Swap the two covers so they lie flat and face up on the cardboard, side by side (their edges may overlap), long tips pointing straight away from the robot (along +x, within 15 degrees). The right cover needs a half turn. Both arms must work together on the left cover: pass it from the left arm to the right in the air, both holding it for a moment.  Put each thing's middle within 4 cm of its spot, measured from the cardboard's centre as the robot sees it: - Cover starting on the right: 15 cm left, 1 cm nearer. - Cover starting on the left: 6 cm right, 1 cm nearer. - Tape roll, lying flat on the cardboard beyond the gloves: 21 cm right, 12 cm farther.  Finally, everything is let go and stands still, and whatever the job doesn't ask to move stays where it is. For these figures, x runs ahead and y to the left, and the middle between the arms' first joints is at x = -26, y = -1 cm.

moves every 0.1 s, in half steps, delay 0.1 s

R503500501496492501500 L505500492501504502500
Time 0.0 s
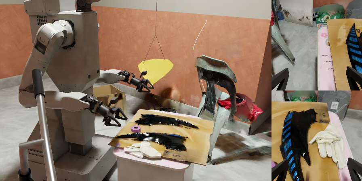C520 R483663577586539467465498406089e336650636 L528658694588535467466498406089e377651742

R504498501490482502500 L506502481504506505500
R507496502482472504500 L515502471505510507500
R506498500479466506500 L519500463505514507500
R506498500479464506500 L520500463507514508500
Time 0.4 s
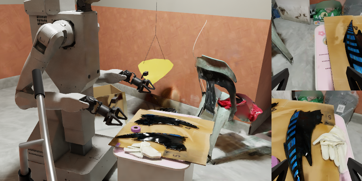C520 R484663579590538479481490402089e333649626 L531659690584540462460498408089e383653744

R508496499476464504500 L521500465507514508500
R511496500476464504500 L520498463507514508500
R510496503479464506500 L521500465507512508500
R508496499479466506500 L521500465507512508500
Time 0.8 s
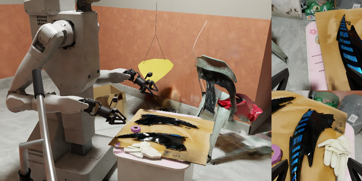C520 R486663580592539496506476403089e330646606 L535660683577547457451499413089e394656746

R510494498478464504500 L521500465507512508500e562510518
R511496500478464504500 L521500465507512506500e564508517
R510496498477464506500 L521498465508512505500
R508496499477464506500 L522500466509512507500
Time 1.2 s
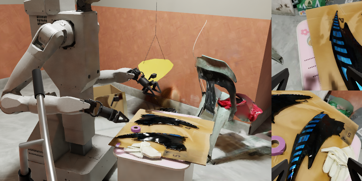C520 R488662582589543513530463412089e331641588 L539661676570553453444499417089e405657748

R510496498478464504500 L520500463507512508500
R511496496478466504500 L524498466508510505500
R510498498478466504500 L522500466508508505500
R510498498478464504500 L519502463507508508500
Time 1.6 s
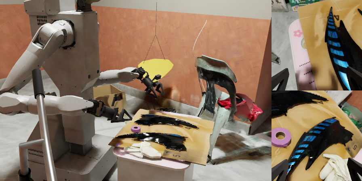C520 R489662583583548528552453428089e336635573 L542661669563560450438500422089e418658749

R510498498478464504500 L522500466507508508500
R511498496476466504500 L523500468509508507500e635456608
R513498495478466504500 L526502471514510508500e657440621
R512498493478464504500 L532506471516508509500e663432602
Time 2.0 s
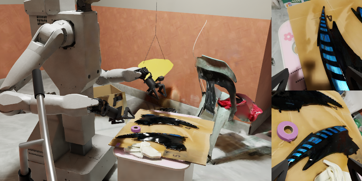C520 R491663585572555541569447451089e343629560 L545661662557564448434498425089e433654756

R512498491478466504500 L535504468516508509500e664428581
R512498491478466504500 L540504469516508509500e655430558
R512498493478466504500 L543502472515506507500e643432537
R512498493478466504500 L544502469515504507500e630436518
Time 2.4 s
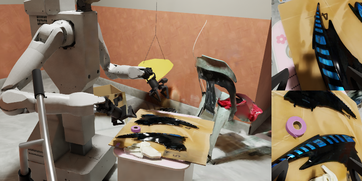C520 R492664586559564549580444477089e351625551 L548663655550570449431498428089e453646765

R514496493477466502500 L541500466514504508500e618440504
R514498493477466502500 L540500464514502508500e608444493
R512498493480466503500 L539498462514500508500e600448483
R512498493480466503500 L539498462511500507500e592450477
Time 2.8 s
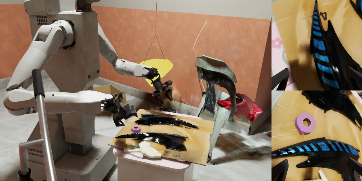C520 R493666587544573553584446506089e361623546 L553664649545576453430498429089e470638765

R514500491480466503500 L537498461511500507500e583454472
R514500491480466503500 L535498462509500507500e576456468
R514498493479466501500 L536498464509500507500e568460465
R516498496479466501500 L534496464508498505500
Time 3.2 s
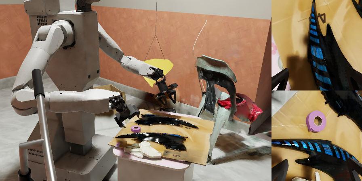C520 R494667586528582551580451535089e371623544 L558666643539582458430497429089e483631760

R514500497480466503500 L530498466508498504500
R514500497480466503500 L519504459503496503500e537480461
R514500497480466503500 L513514459503494501500e531482467
R514500497480466503500 L521512465501492497500
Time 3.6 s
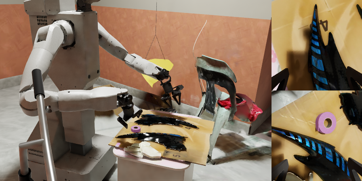C520 R495669587513589544570460560089e381623544 L563667636538584462432497426089e491626753

R514500497482466502500 L522512466499494498500
R514500497481466501500 L515518465500494500500e522486466
R513502495479468501500e548476485 L514520467502492499500e530478470
R510500498488482502500e534468477 L511506477
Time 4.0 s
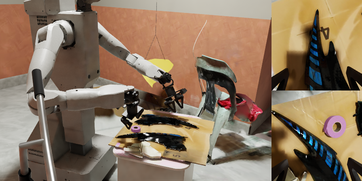C520 R496671588501594534554471579089e389622543 L566672631540585464436497423089e495624747

R510494492490482502500 L516498479499496498500
R511490479485482499500 L512506481499496498500e520482484
R510496486487482500500 L506516481e522478485
R506502498492486501500e526464478 L503508486502498499500
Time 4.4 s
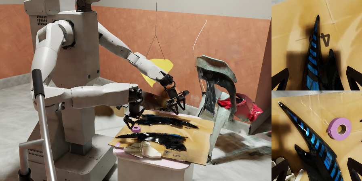C520 R497670586497597526543478587089e395618541 L569673628541584465439497421089e498621744

R504506501488480502500e536456476 L508494493
R507500491480470503500e546458479 L501500496e516480498
R522488477475466501500 L493504494e518474504
R526486484478466499500
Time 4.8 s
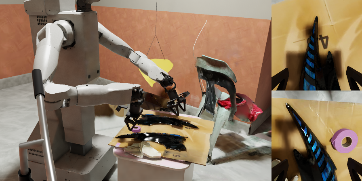C520 R496673587489598514526489596089e402613539 L569674626541584465439497421089e500618743

R518496498482466502500e579392460 L508492504
R509504497479460506500e601344450 L502500506
R515494482479468501500e587362458 L494506502e512482504
R516488475481474501500e572378465 L494508500e512482504
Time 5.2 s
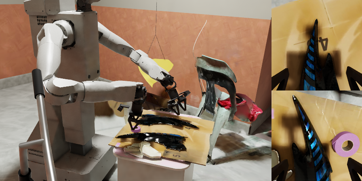C520 R497675591486599508514494599089e410605536 L570673626542584465440497420089e502616743

R515488471483480500500e557398471
R512488468485484499500e542418476 L508488497
R509490471489490500500e528440483
R511486477493494498500e516462490 L496504499
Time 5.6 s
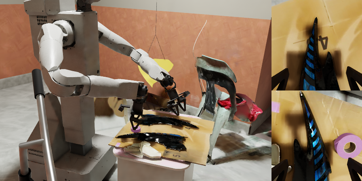C520 R497675589484599501505499600089e416596533 L571672626542584465440497420089e503615744

R513484483 L494506502
R509490490 L498504501
R501500496
R498502494
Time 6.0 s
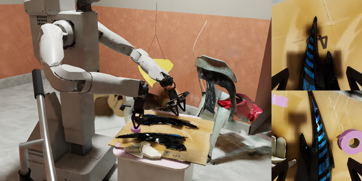C520 R499673588486599500505501600089e418591532 L570672626542584465439498420089e503615744

R499502496
hold
hold
hold
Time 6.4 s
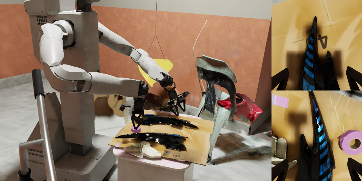C520 R499673587486599500505501600089e417592532 L570672626542584465440498420089e503615743

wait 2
R501514497 L499514498
R502528495 L503528497
R501544491 L505548496
R501554496 L503558490
R503550501 L500556487
